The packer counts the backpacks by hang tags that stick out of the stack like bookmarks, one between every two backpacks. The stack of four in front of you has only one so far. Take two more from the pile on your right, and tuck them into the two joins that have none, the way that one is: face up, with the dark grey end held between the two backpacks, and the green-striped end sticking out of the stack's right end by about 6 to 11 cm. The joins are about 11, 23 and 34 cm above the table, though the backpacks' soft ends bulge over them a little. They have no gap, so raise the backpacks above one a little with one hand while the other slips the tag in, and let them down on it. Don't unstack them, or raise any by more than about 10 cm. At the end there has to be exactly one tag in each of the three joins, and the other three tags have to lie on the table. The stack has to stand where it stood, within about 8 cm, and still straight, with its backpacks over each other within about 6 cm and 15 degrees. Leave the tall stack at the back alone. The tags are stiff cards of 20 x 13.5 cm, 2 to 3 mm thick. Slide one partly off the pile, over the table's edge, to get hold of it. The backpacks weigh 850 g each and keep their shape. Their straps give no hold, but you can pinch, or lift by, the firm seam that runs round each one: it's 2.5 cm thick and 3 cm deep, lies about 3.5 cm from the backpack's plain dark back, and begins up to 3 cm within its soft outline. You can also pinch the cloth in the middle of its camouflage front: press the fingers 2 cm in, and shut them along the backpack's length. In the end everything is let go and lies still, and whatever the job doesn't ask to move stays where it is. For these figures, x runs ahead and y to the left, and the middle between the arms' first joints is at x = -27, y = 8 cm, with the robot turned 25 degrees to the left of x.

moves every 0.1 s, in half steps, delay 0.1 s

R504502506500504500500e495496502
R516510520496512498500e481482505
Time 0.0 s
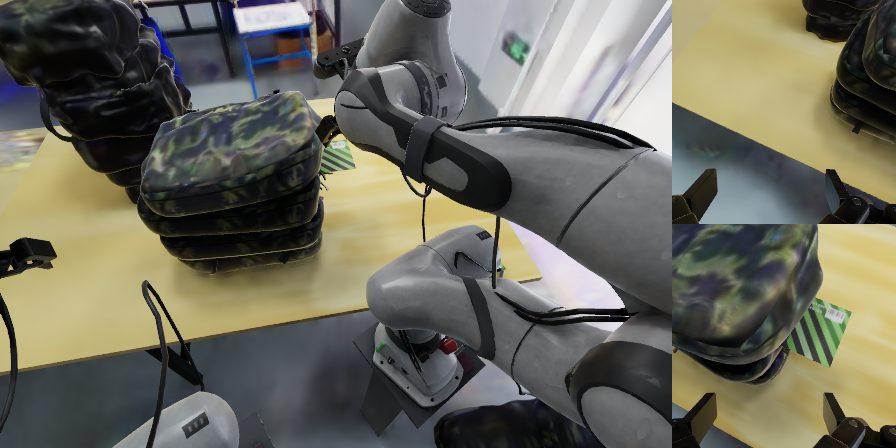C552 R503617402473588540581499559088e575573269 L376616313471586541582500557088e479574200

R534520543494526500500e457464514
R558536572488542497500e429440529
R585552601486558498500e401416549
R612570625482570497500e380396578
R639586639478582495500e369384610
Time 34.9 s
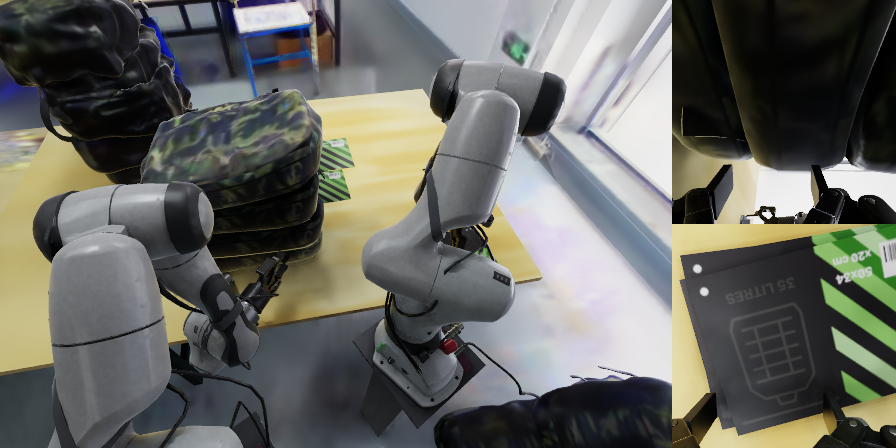C552 R601749421504600494512494401088e570583384 L462714385547500588500400500067e428593322

R500510506
R501506503
hold
hold
R503496499
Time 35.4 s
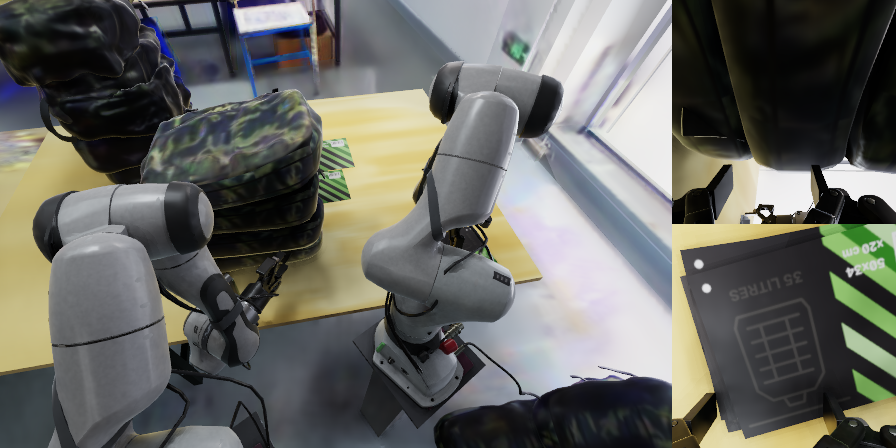C552 R601750422503600494511494401088e570584385 L462714385547500588500400500067e428593322

R501496498
hold
R498496499
R498496499
R498496499
R498496499
R499496497
R502496496499498502500e502496496
R510496491499490502500e507496494
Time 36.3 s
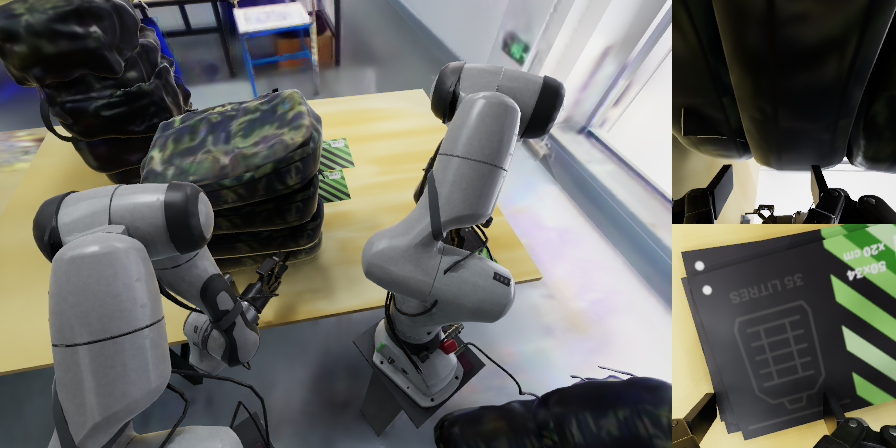C552 R601750422503600495512494401088e571584385 L462714385547500588500400500067e428593322

R524496484499482502500e515496491
R536498476499472502500e523498486
R548498468498464504500e531498483
R558498461498456504500e536498481
R559498458498452504500e540498478
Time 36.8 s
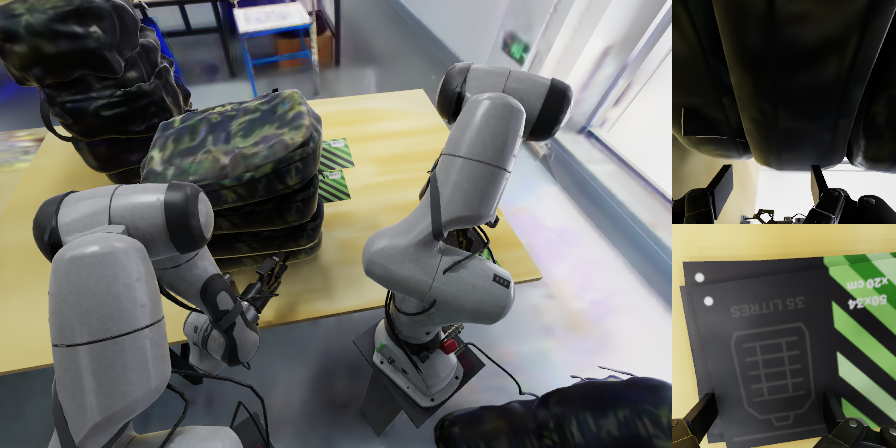C552 R607750419503600495530494405088e575584383 L462714385547500588500400500067e428593322

R559500458498450504500e538498477
R554500460498452504500e535500478
R546500463498456504500e530500480
R537500470499464502500e524500484
R524500480499474502500e515500489
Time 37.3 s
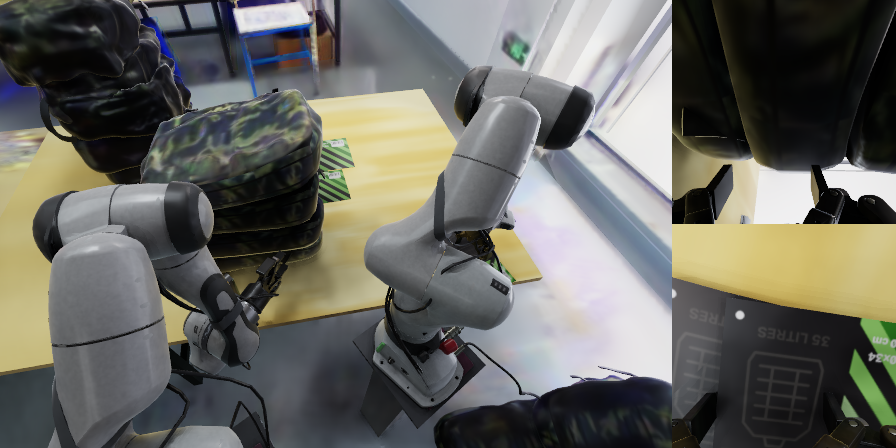C552 R618750411502600495556494417088e581584379 L462714385547500588500400500067e428593322

R511500489500484500500e509500495
R503500497500492500500
hold
hold
hold
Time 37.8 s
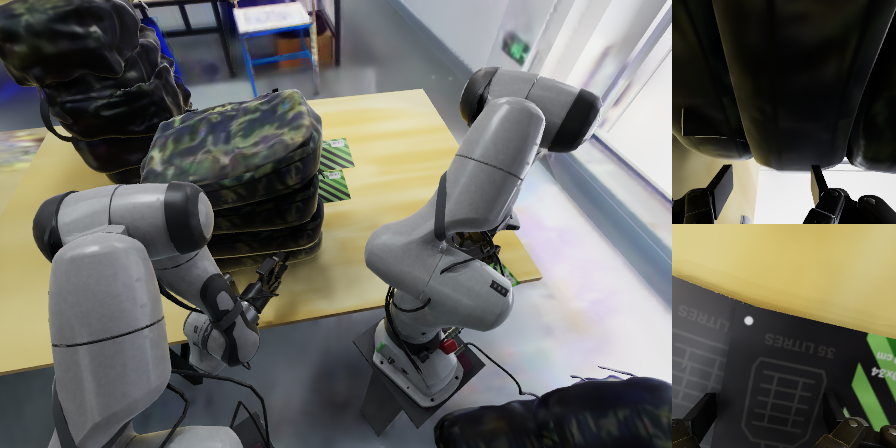C552 R619750410502600495561495421088e583583377 L462714385547500588500400500067e428593322

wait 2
R500490500 L499500502
R500478500497500501500 L498500504
R502452494497502507500 L498500506
R503428488494506515500 L497500507
R510406467492510529500 L497500507
R515394448494514541500 L497500507
R525396430498516551500 L498502506
R532404420504520556500 L498502506
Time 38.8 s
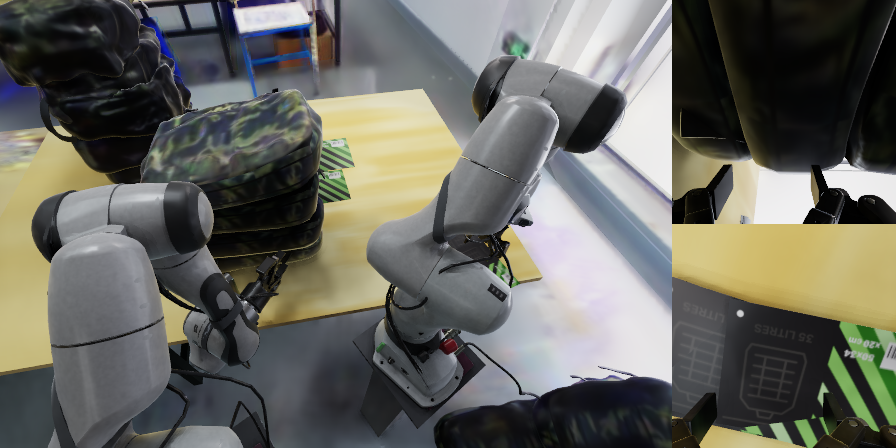C552 R622738404486599491557501418088e586576367 L462714386547500588500400500067e428593322

R531428417516520559500 L498502506
R528448423526520557500 L498502504
R524468428534520553500 L498502504
R524478434540520549500
R524492443547520542500
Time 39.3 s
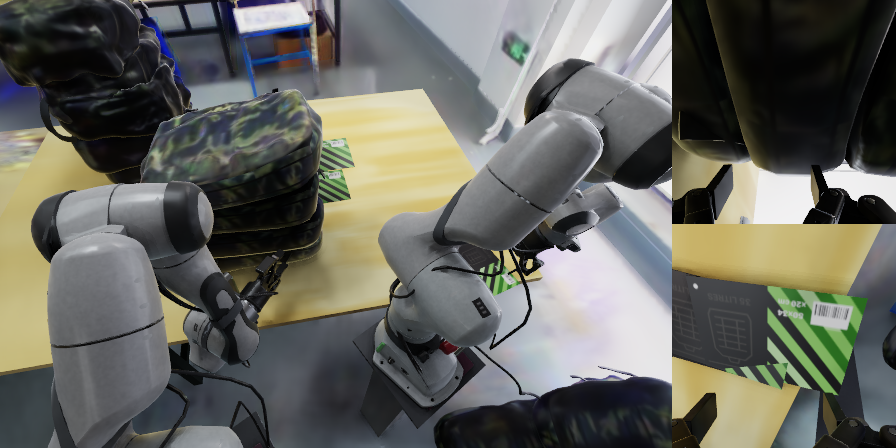C552 R629726386454588508541530414088e597572347 L461714386547500588500400500067e428593322

R525502450554522536500
R528512453558522527500
R529516456562522524500
R530522460562524518500
R532526466564524512500
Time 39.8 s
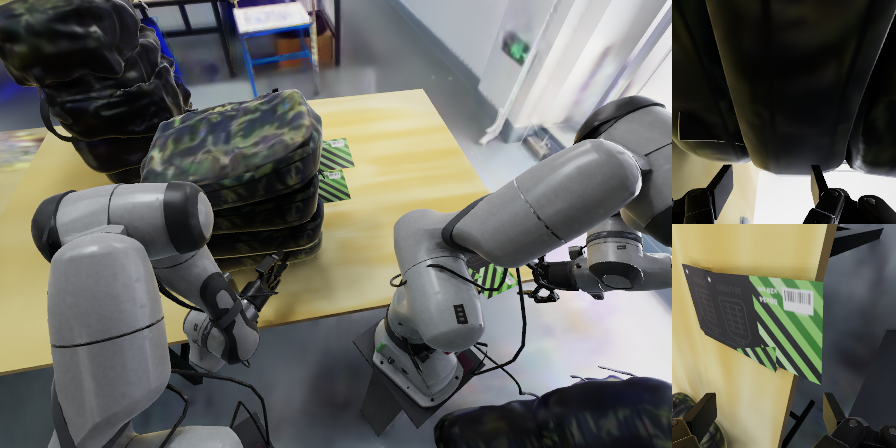C552 R634726372445571543523563426088e607579328 L461714387547500588500400500067e428593322

R530538476563526505500
R529548482564526499500
R527552488561526493500
R525554491560526493500
R523546497551522493500
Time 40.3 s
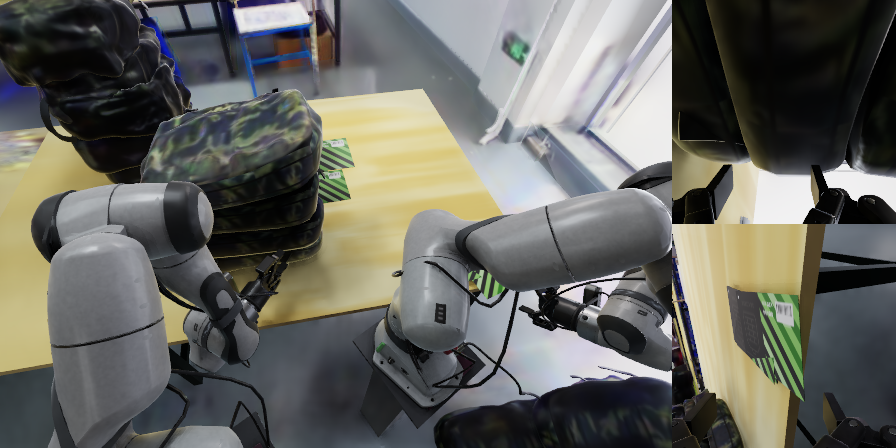C552 R638733364455550574516586451088e615591309 L461714387547500588500400500067e428593322

R522536500541518496500
R518522510527512498500
R515512515515506500500
R512502518507502503500
R509498519
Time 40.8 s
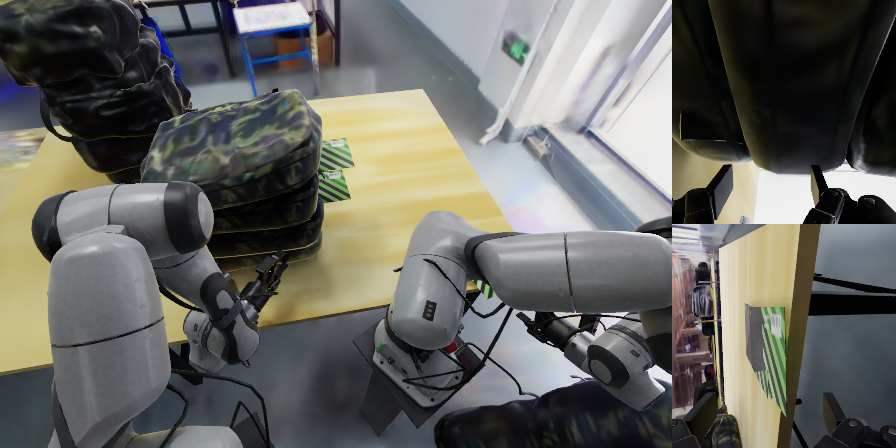C552 R640738362463539584517592464088e617602299 L461714386547500588500400501067e428593322

R506498516
R503500512
R501504509
R500506506
R499506502
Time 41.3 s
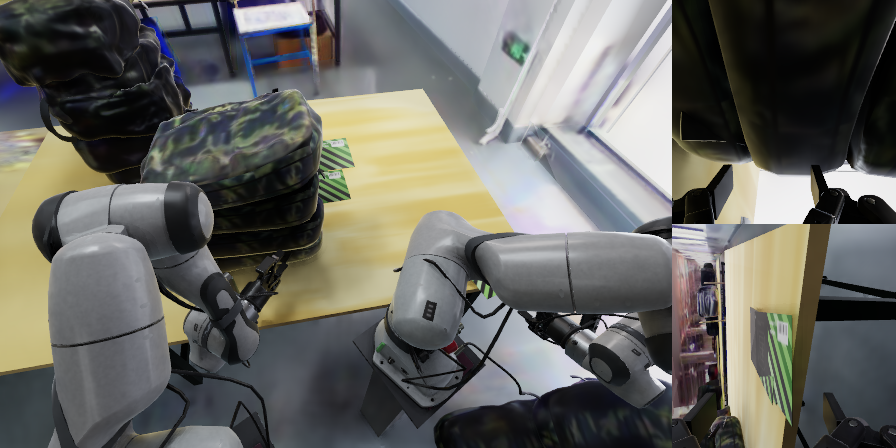C552 R641737364463537585516593466088e618603300 L461714387547500588500400501067e428593322

R499506497
R500502496
R500500496
hold
hold
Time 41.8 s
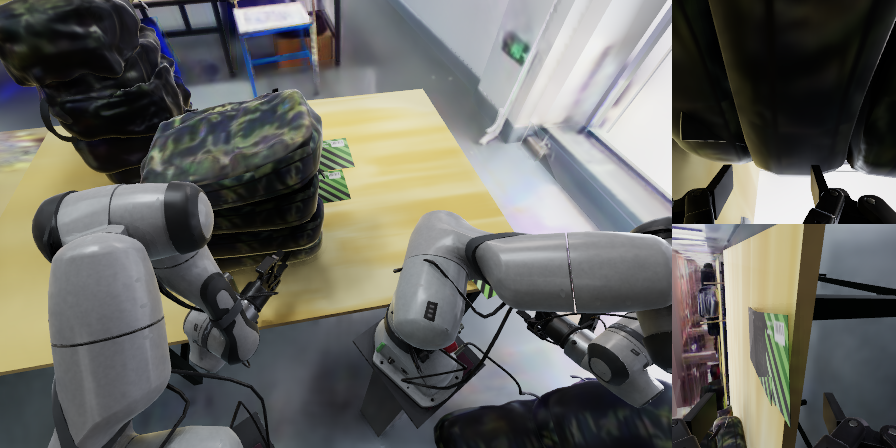C552 R641738364462537585514593466088e618604300 L461714387547500588500400501067e428593322

hold
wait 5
R496504505510500502460 L504500510
R493512510518500508460 L509500521
R491530520535502515460 L515500541
R492552525551502519465 L522502555
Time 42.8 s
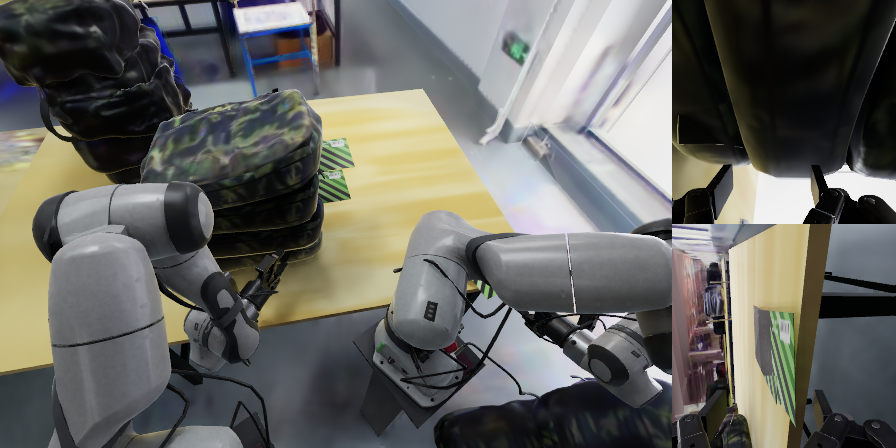C552 R639737366460531586511595471065e619609300 L461713389546499589500400499067e429593322

R492564529554504521475 L526506561
R492570529553504518485e504704480 L527506559
R491558531539504510494e500654496 L525508554
R493542536526502505500 L521508548
R497524538513502499500 L518510545
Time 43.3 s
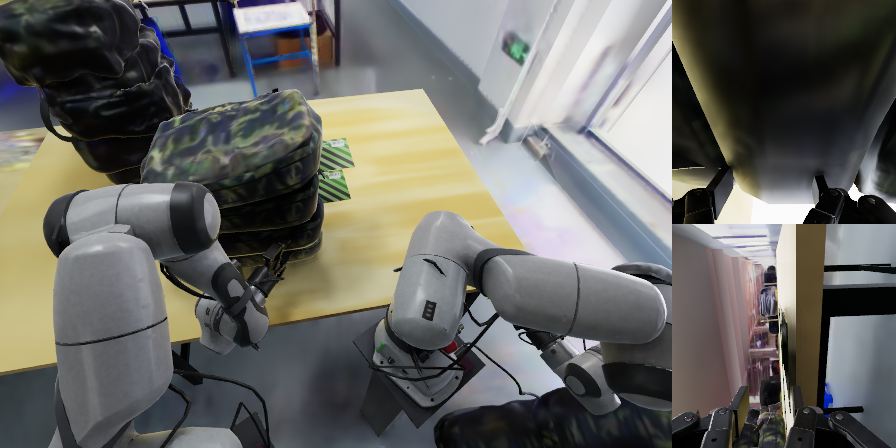C552 R635746372460502592498600496040e621630298 L465713399546499589499400499067e431594323

R499510543509500495500 L516510544e497510503
R501502539505500493500 L515510537e492510503
R499502534505500493500 L511508531
R499504523502502494500 L504508521
R501506513502504494500e502502510 L496508514
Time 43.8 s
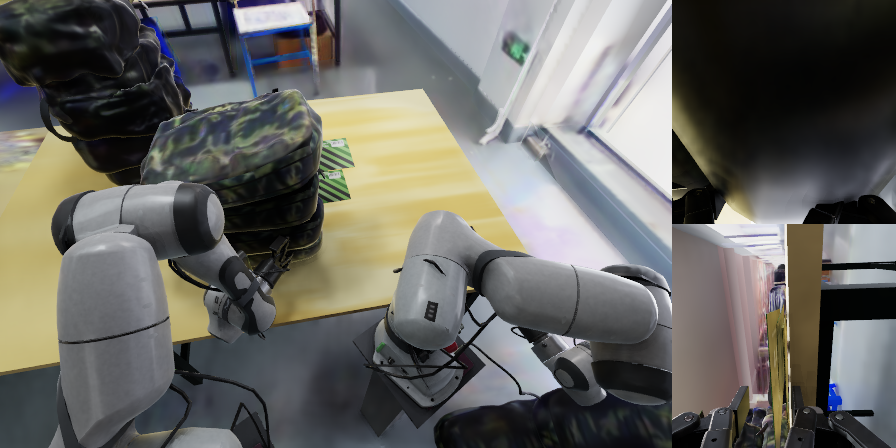C552 R634746378459500591497600499040e621635300 L469713405547499588500400499067e432595323

R503508508502504494500e500502504 L494508508
R500508504502504494500 L494506504
R499508502 L494506504
R499508502 L496504505
R497508501 L497504503
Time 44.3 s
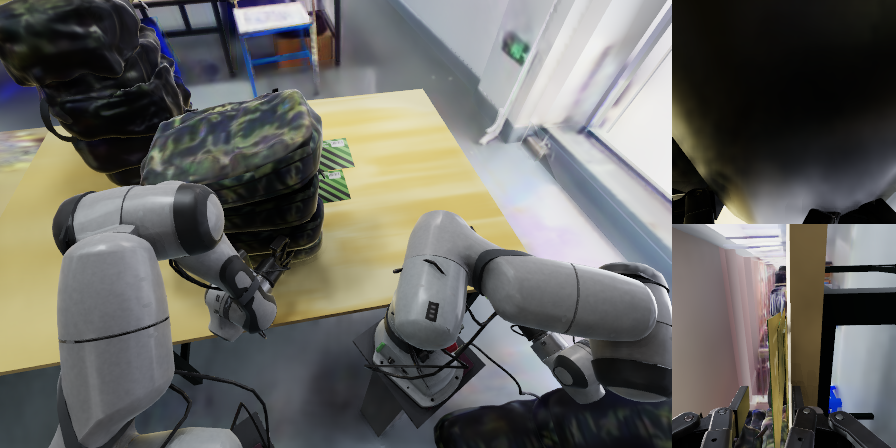C552 R635746378460499592499600500040e621635301 L468714405547500588500400500067e431595323

R497506501
R499506502
R499504502
hold
hold
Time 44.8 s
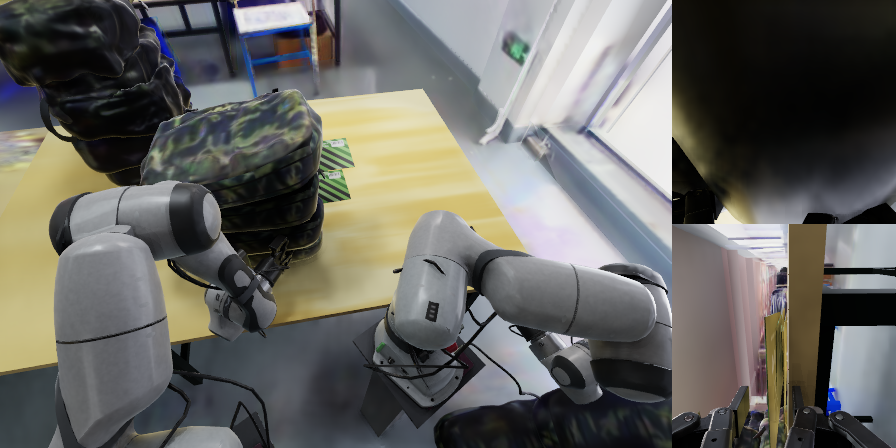C552 R634747379460499592500600501040e621636301 L468714406546500589500400501067e430595323

hold
hold
hold
R502498501498500499460 L500500500502502501460
R502498501500500500460 L500500500502502501460
R502498501500500500463 L500500500502502501460
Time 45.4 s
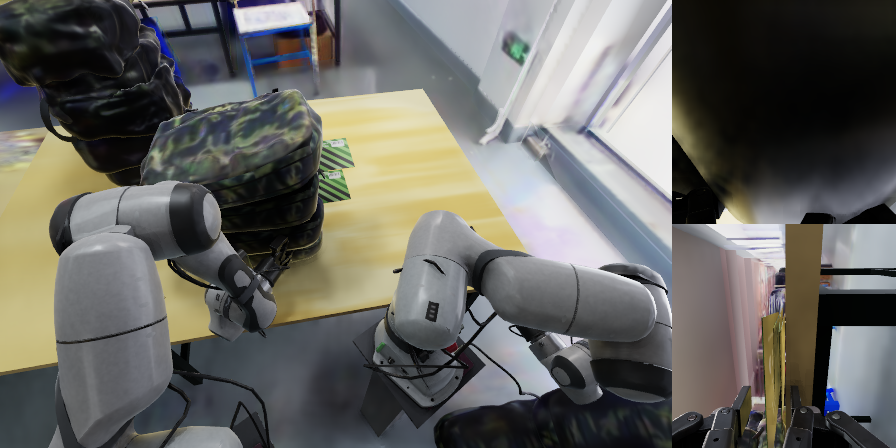C552 R634747378461500592500600500026e621636301 L468714406546500589500400500055e430595323

R501496503500500500473 L501498498502502501460
R501496503500500500483 L501498498500502500460
R501496503500500500492 L502498496500502500465
L502502496499502502475
L502502496499502502476
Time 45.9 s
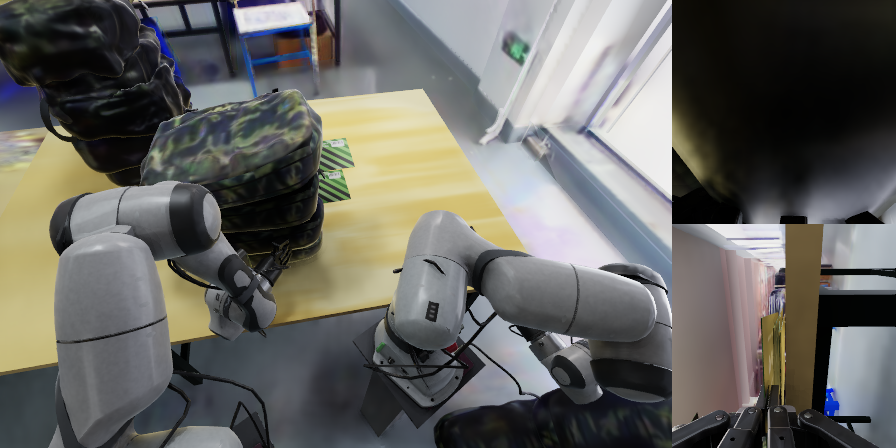C552 R634747379461500592500600500004e621636301 L468714406546499589499400500025e430596323

L502502496499502502476
L502502496499500502476
L502502496
L502502496
L502502496
L502502496
L502502496
L502502496
L502502496
L502502496
L502502496
L502502496
L502502496
L502502496
L502502496
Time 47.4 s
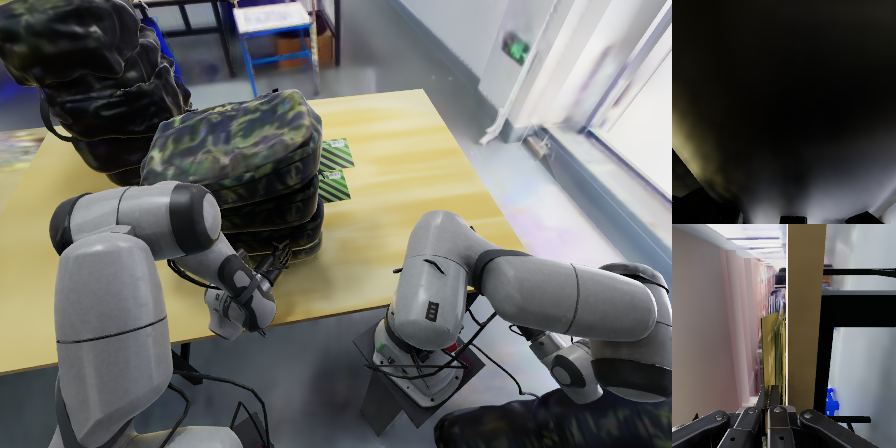C552 R634747379460500592500600500004e621634301 L468714406547500589500400500024e430596323

L502502496
L502502496
L502502496
L502502496
R500492500 L502502496
R500484500 L502502496
R498462506 L502502496
R495444511500498500496 L502502496
R474434526500486500496 L502502496
R452430541498474499496 L502502496
R420438562497456501496 L502502496
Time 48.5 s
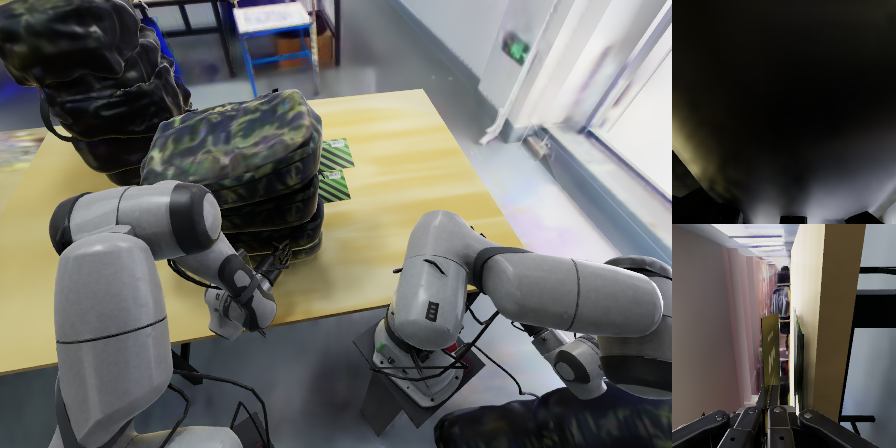C552 R633738382458498591500600502004e622629304 L468714406546500589500400500024e430595323

R389448577496440498496 L502502496e487502499
R372454587496430498496 L502502496e486502498
R367458589496426498496 L502502496
R366460587496426498496 L501498498498500499490
R369460579498426499496 L501494498496502498490
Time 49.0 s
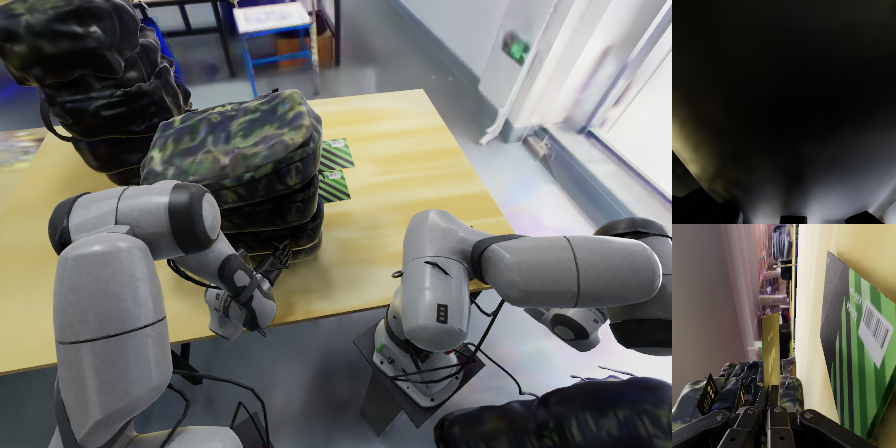C552 R612729400429499570500600500004e624621319 L468714406546500589501400500025e430595323

R370464577498426499496 L500484500493502497490
R371470578500426500496 L499474502489502495490
R375478580500426500496 L498464504485500494490
R378484583500426500496 L500452506482500490490
R381490586500426500496 L498442510483500489490
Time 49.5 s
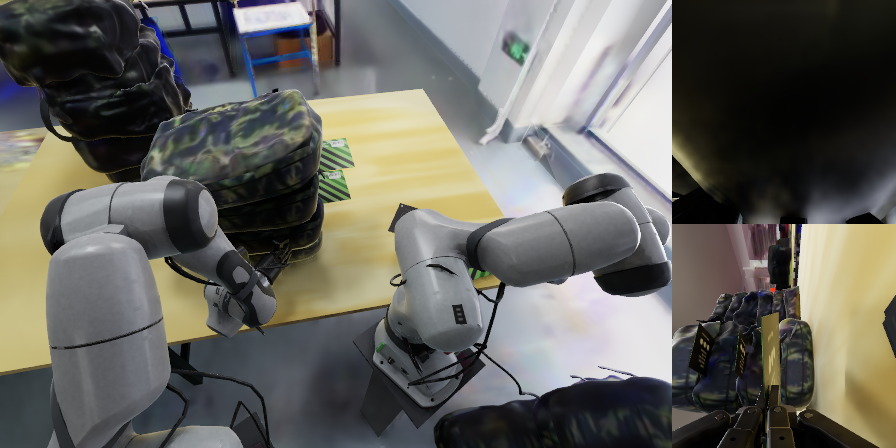C552 R586722418406500534500600500004e621620342 L468714406547508588503400507025e430591321

R384496590499426502496 L498430514484498487490e490430457
R386502580499432502496 L497420518485498485490e489428454
R391508569499440502496 L498412521485498483490
R395514538499454502496 L496410524487498484490
R399514512498466504496 L495408526487498484490
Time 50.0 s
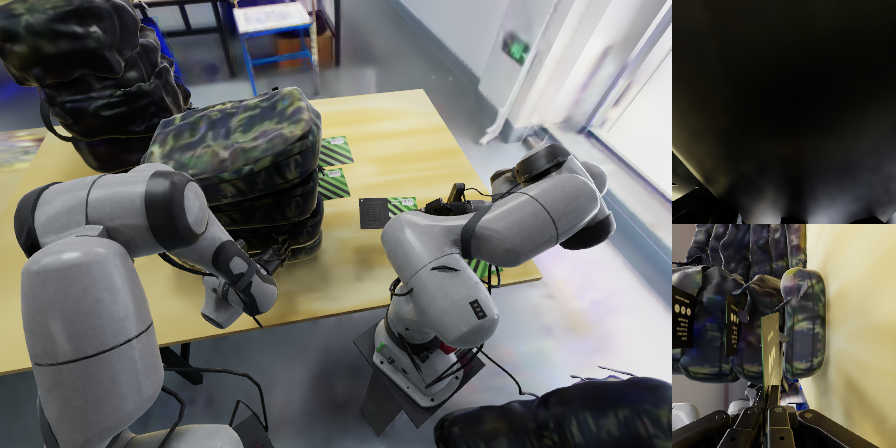C552 R560718435400502495502600500004e612623365 L468710406547519586503402520026e431583316

R407512489498476504496 L496414524492498483490
R411512480498484504496 L496422524495498485490
R427512478499488502496 L497432523500498485490
R441512480500490500496 L496438520504498486490
R468512484501494498496 L496442520506498485490
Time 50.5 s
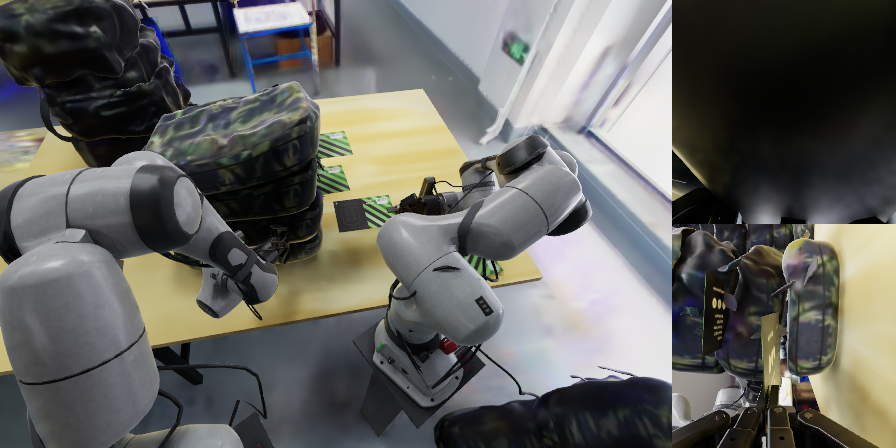C552 R542718434401499485499600499004e607625372 L468706407547524585502404526026e432577313

R489510489 L496442520506498485490
R502510490 L496442520506498485490
R508508492 L496442520506498485490
R508508492 L496444520505498487490
R508508491 L497450518507498490490
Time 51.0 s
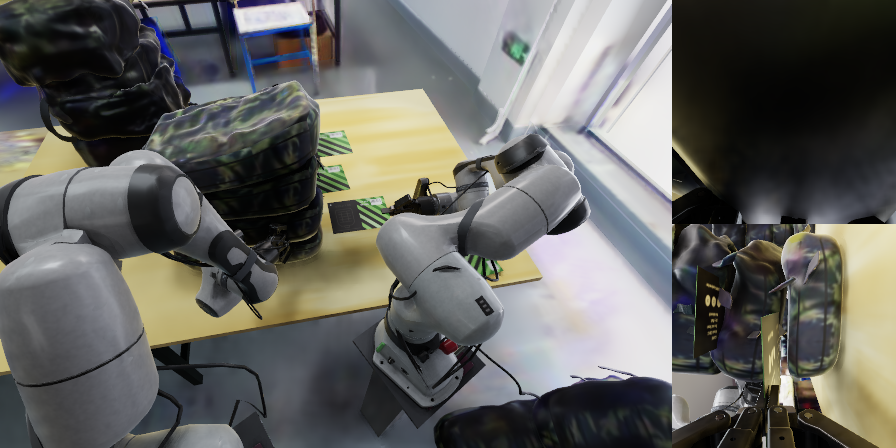C552 R540719434401499484499600499004e606624372 L467704407547523585499404527026e431576312

R508506492 L497460516508500492490
R507506494 L499472513506500496490
R506504496 L501486509505500498490
R503502499 L500496506
L500500504
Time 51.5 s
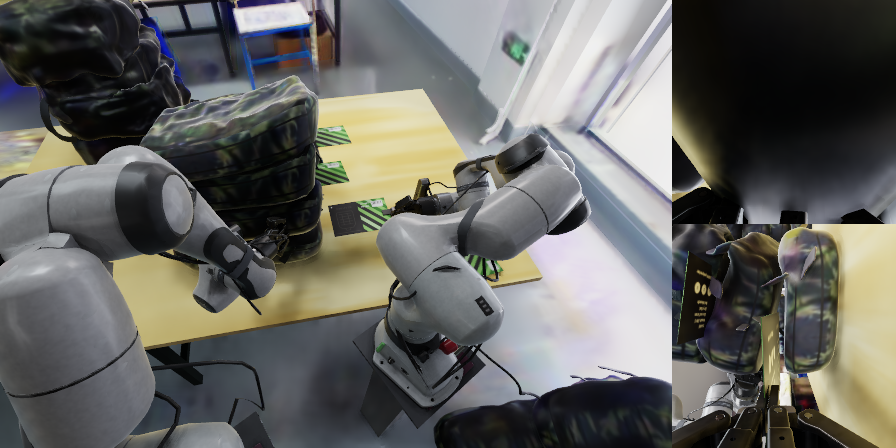C552 R541719432401500483500600499004e607624372 L467699409547521586496404526024e431574310

L500500504
L500502504
L500504504
L500504504
L500504504
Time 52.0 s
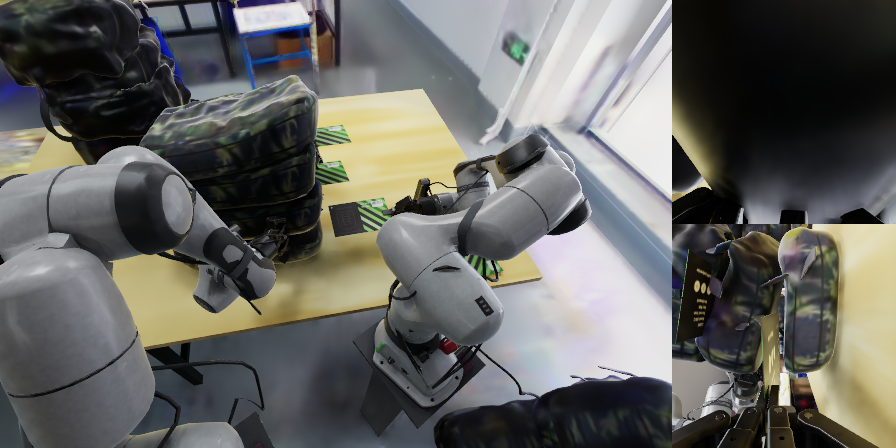C552 R541719432401500483500600500004e607624372 L467699409547520586495403525024e431574310

L500504504
L500504504
L500504504
L500504504
L500504504
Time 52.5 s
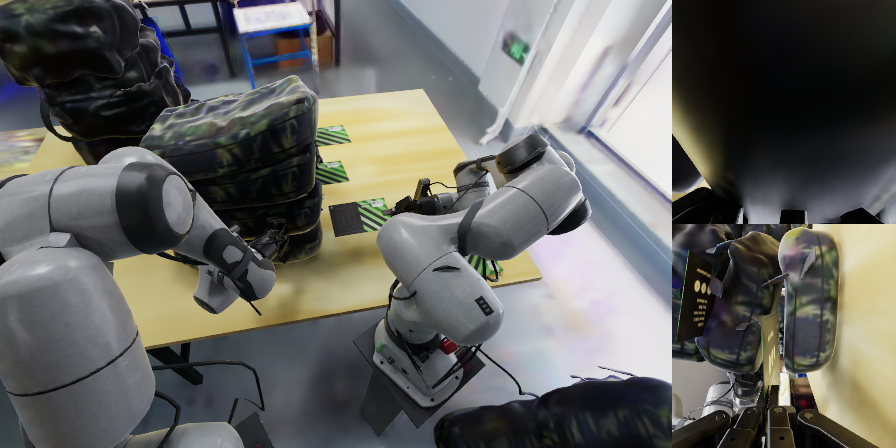C552 R540719432401500483500600500004e606624372 L467699409547519586495403524024e431574310

L500504504
R489500500 L500502504
R477500499 L500502504
R454502496 L500502504
R434502492 L500502504
R420502490 L500502504
R413498489 L500502504
R415496490 L500502504
R417492491 L498502504
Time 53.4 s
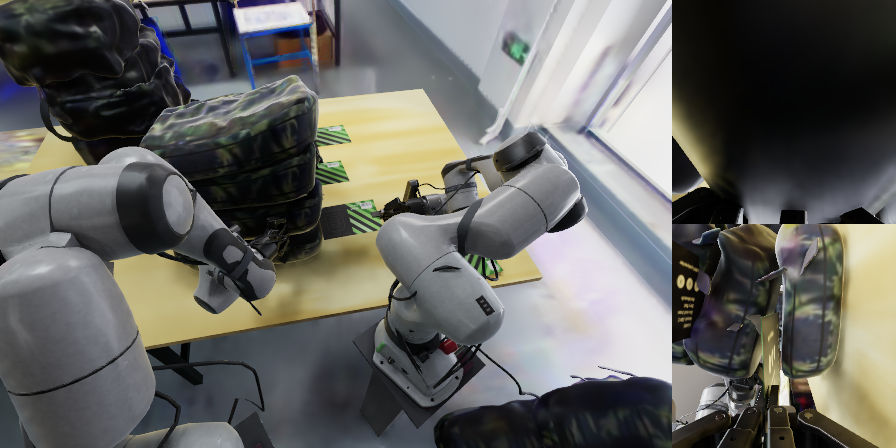C552 R528721431402500481500600501004e605624374 L467699409547519586495403524024e431574310

R423492498 L499502502
R427492504
R437494517
R442498525
R445500533
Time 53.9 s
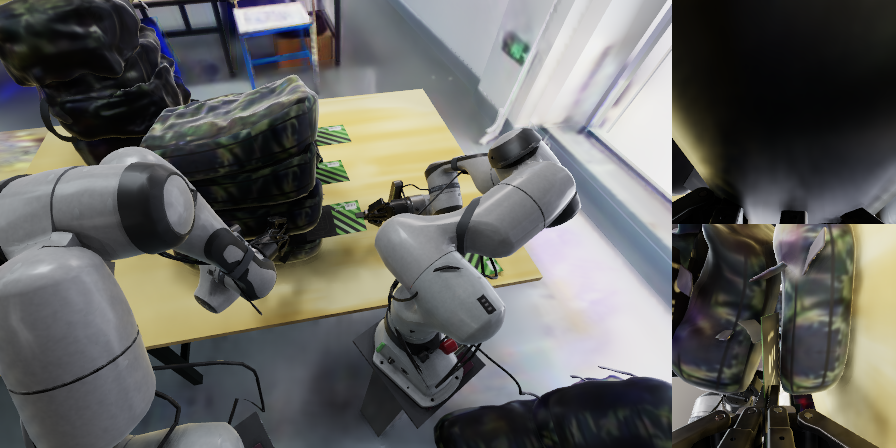C552 R516721431402501481500600501004e603624377 L467699410547519586495403524024e431574310

R445502538
R445504542
R446506545497504503496
R453508543495504502496
R461510542494506504496 L496502498e489500500
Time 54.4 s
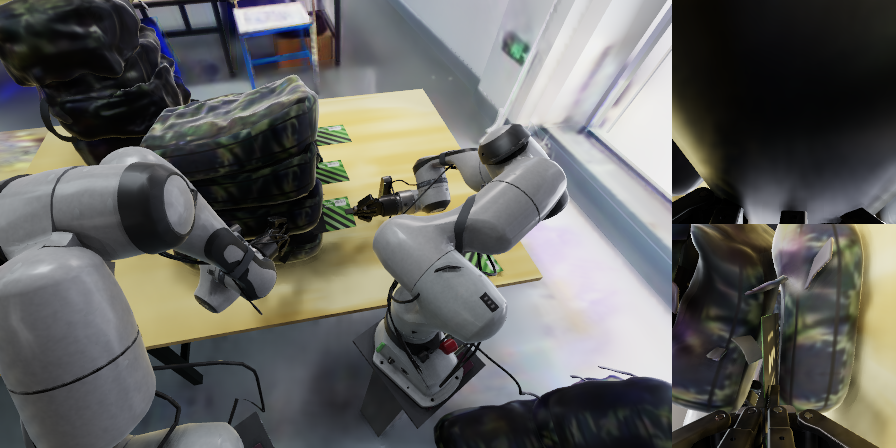C552 R507721436402502480501600503004e599624380 L468699410547519586495403524024e431574310

R473510534492506503496 L497506497502500501490e488506503
R484508528492508503496 L497512497
R490506524492508503496 L498528490512500503490
R493504523493508501496 L498544484518500503490
R493504521493508501496 L499554482525500502490
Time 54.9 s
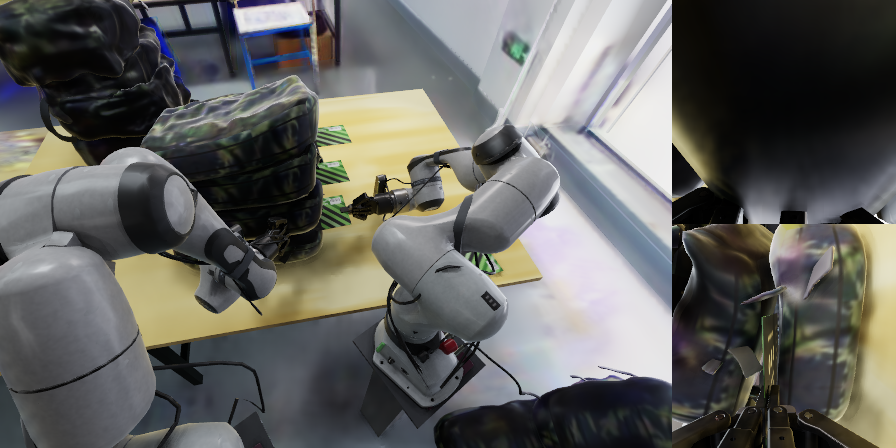C552 R505722437402501479501600503004e597626382 L468701409547518586498402521024e430577312

R493504521493508501496 L500562480530500502490
R493502517495506502496 L499560482530500502490
R493502510 L498556484528500501490
R496500505 L499544487524500499490
L498534490520500498490
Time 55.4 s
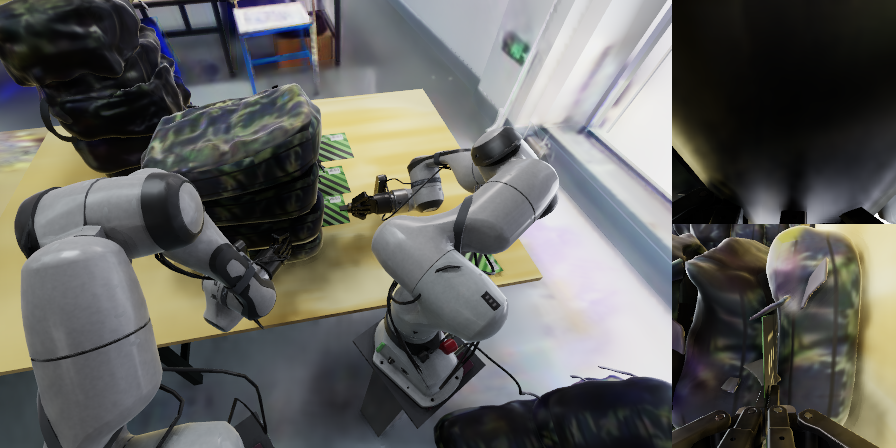C552 R504722440401500483500600500004e597627382 L468711407547506588501400506024e427588319

L497520492514500497490
L496510494508500497490
L496504494506500496490
L498502495
L498502495
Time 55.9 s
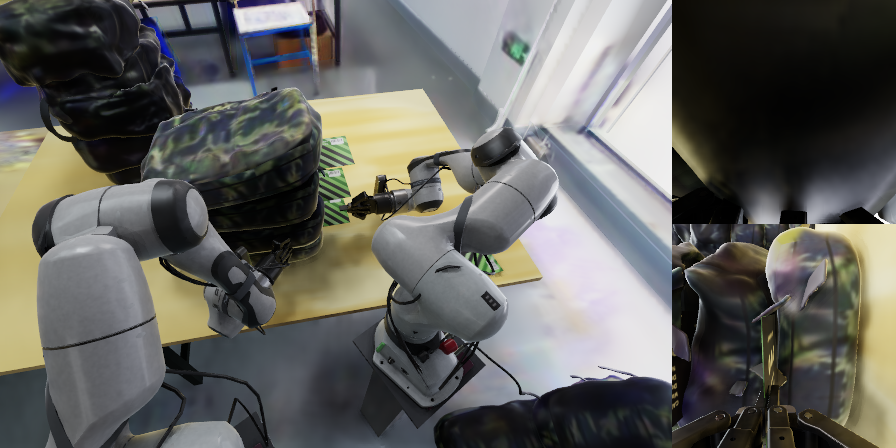C552 R504722440401500483500600500004e597628382 L468713406547502588502400502024e426594322

L498502495
L498502495
L498502495
L498502495
L498502495
L498502495
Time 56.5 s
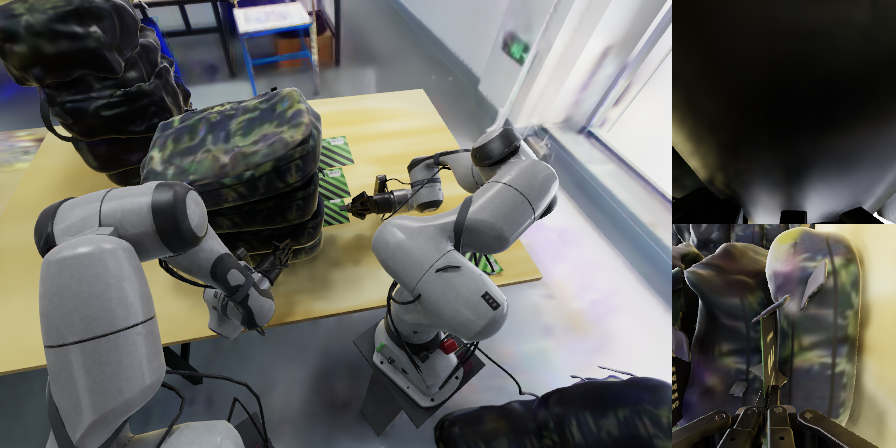C552 R504722440401500483500600500004e597628382 L468713406547499588500400499024e426595322

L498502495
L497502497
L498502495
R500498500500498500540 L498502495498500499540
R500498500500498500540 L498502495498500499540
R501500498500498500540 L498502495498500499540
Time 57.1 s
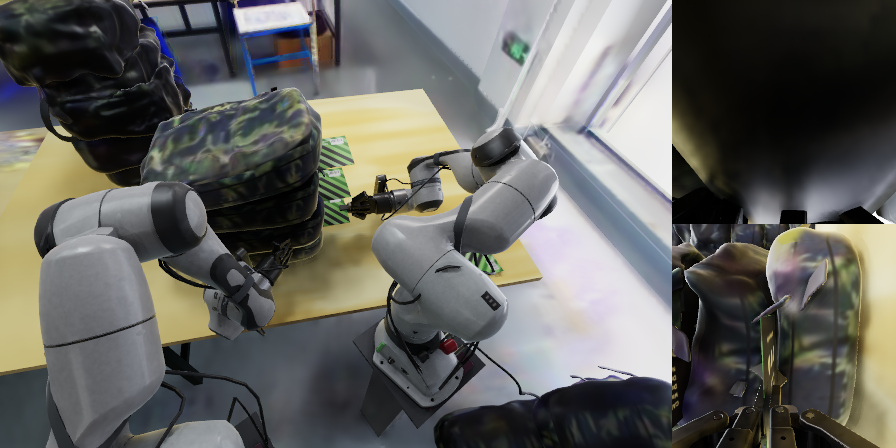C552 R504722440402500483500600500015e597628382 L467712407546498589500400498033e425596322

R505500498500500500540 L503508493496502500533
R518502499500500500540 L515510489495504502524
R530502500500500500540 L519510491495504502515
R555500504499500502540 L515510485495504502506
R578502505497500501536 L509510484495502502500
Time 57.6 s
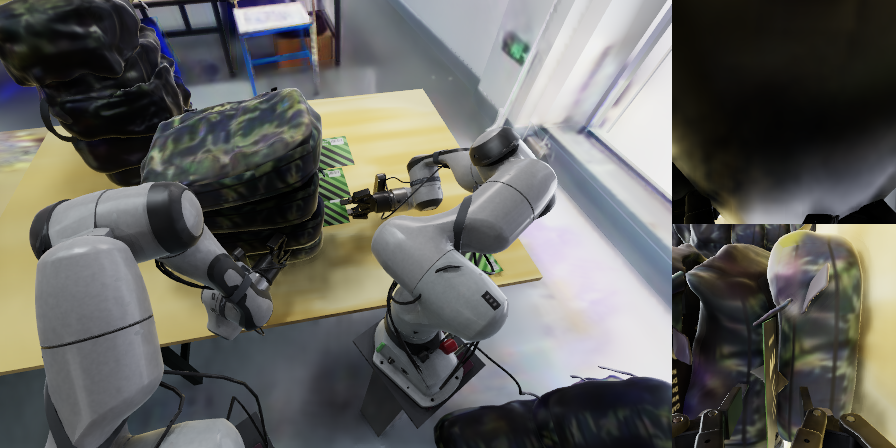C552 R505722441402500483500600501060e597628382 L467712406546498589499400498067e424596322

R599502507497500501527 L498508469
R612504508498500499518 L489506454
R599504503500498500509 L480502435
R581506499 L471494420
R549510492 L464488415
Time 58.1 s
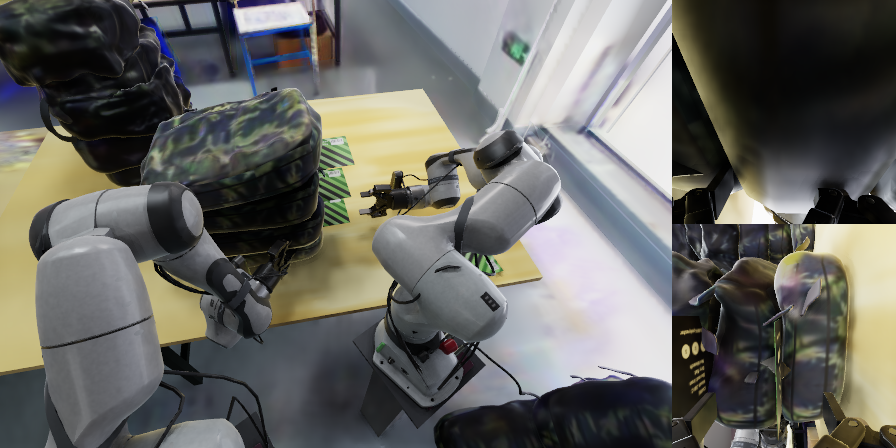C552 R522720445401500484500600500088e599628381 L466715398547501588499400501067e423595322

R524514489 L462484415
R511516485 L468482432
R507514483 L474482448
R505512489 L483482469
R507506494 L489482485
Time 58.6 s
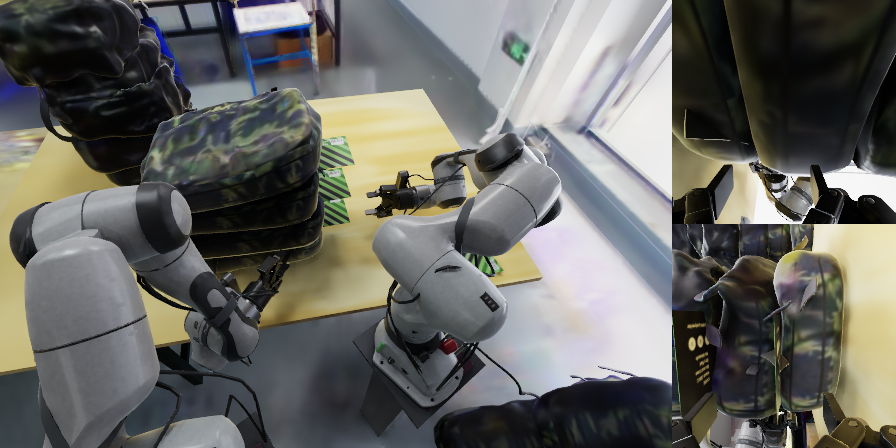C552 R524722444402500482500600500088e599630380 L462715386546501589498400502067e420595321

R507500499 L492482492
R506496500e499492502 L493482497
R504494502 L493484497
R500496500 L494488498
L496492498
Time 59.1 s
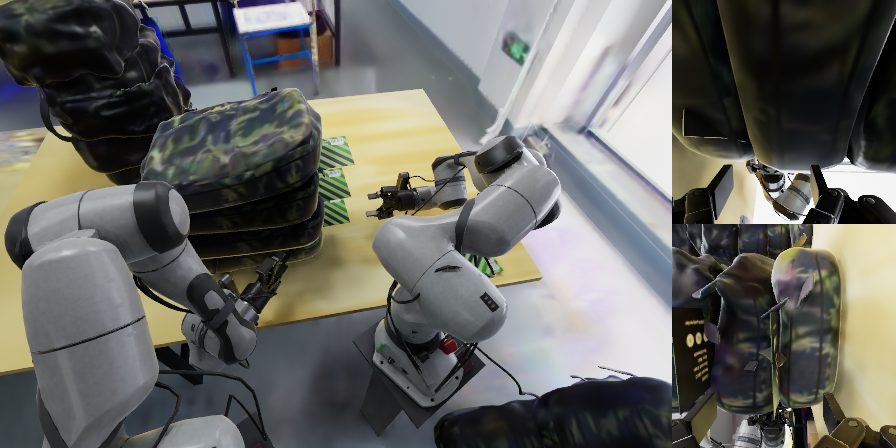C552 R525722444402499482499600500088e599631380 L461714385546500589499400500067e420594320

L498496499
hold
hold
R497496501
R497498501
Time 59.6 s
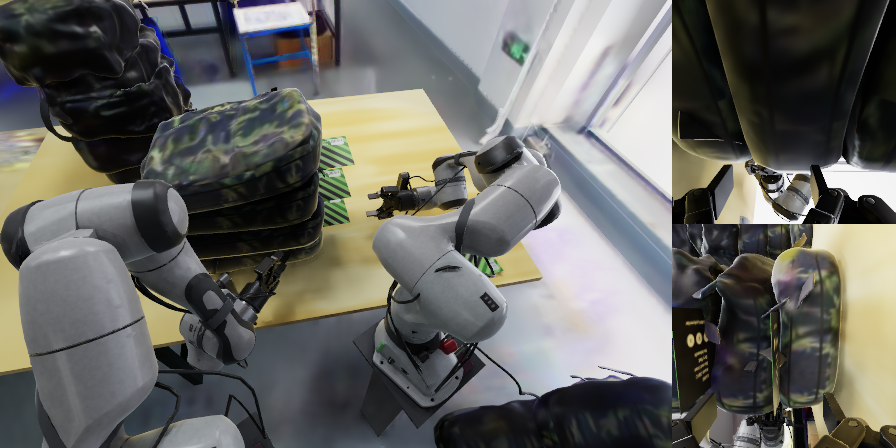C552 R525722444402499483499600500088e599631380 L461713385546500589500400500067e420593320

hold
hold
hold
hold
R500498496
